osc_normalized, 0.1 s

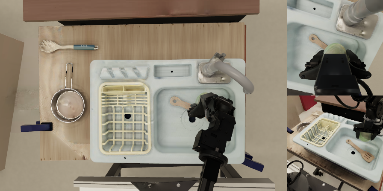R 299 -116 108, 13 4 -99, 25 -97 0, 48. Camera 347 -15 788, -3 7 -100, -5 -100 -7

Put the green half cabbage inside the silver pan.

[0.000, 0.000, 0.000, 0.000, 0.000, 0.000, -0.45]
